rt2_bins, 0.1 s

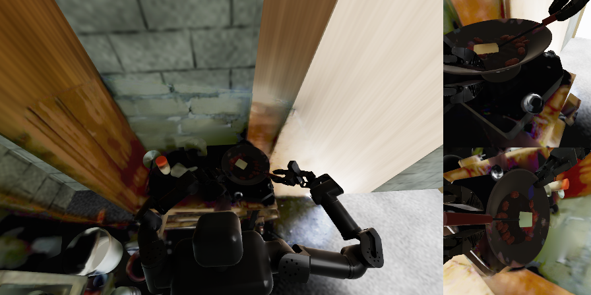R 433 -362 228, 53 59 -61, 77 -63 5, 34. L 481 -86 189, 33 -62 -71, -33 63 -70, 20. Camera -65 -17 1179, 62 -4 -78, -10 -99 -3

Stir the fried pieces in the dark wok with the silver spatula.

0 128 128 128 128 128 128 140 128 128 128 128 128 129 183
